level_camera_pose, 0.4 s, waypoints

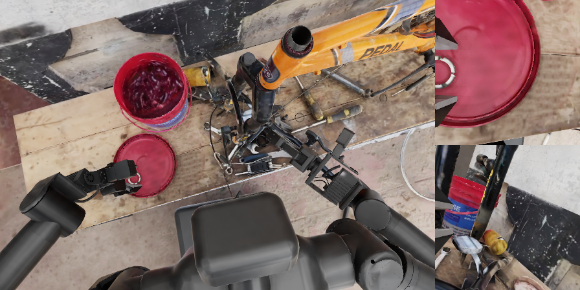R 157 793 158, -75 19 64, 40 89 20, 23. L -263 936 54, 44 89 13, 29 -1 -96, 54. Camera 969, 0 99 17, 100 0 0
R539698290425519564540589520023 L434734264544589513529499404054

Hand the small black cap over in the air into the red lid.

R520684272419472551486594530000 L434734264544589513529499404055
